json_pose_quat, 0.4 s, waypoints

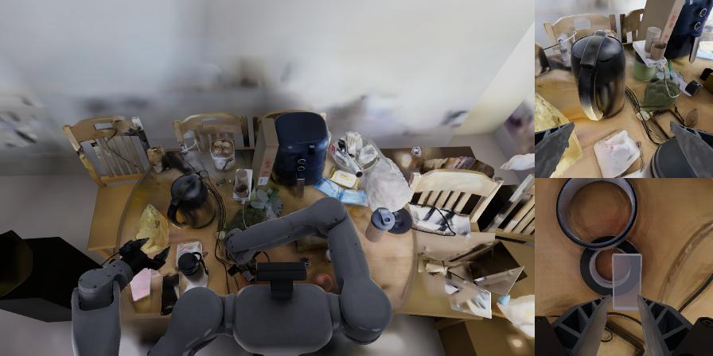R 242 126 68, 0 0 -100, -65 76 0, 22. L 249 403 305, 75 -32 -57, -37 -93 3, 83. Camera -148 17 1300, 55 2 -83, -1 -100 -2
{"right": {"position": [0.242, 0.126, 0.068], "rotation": [0.001, -0.347, 0.938, 0.001], "gripper": 0.022}, "left": {"position": [0.249, 0.403, 0.305], "rotation": [0.099, 0.873, -0.160, 0.450], "gripper": 0.083}}

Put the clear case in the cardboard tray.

{"right": {"position": [0.240, 0.127, 0.059], "rotation": [0.001, -0.350, 0.937, -0.002], "gripper": 0.053}}
